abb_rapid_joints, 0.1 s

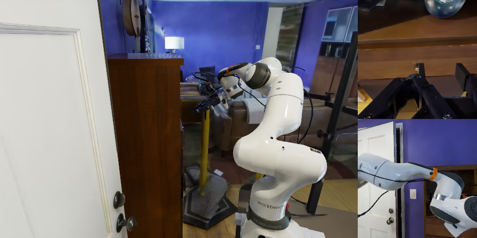R joints -97 44 34 -81 40 114 72, 622 408 -346, -28 81 -52, 95 32 0, 46. Camera -618 113 102, 88 29 -37, 31 -95 0
MoveAbsJ [-97.0,44.2,34.0,-80.9,39.7,113.6,72.2], vmax, fine, tool0;
g_MoveTo 45.5;

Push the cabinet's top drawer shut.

Stop;
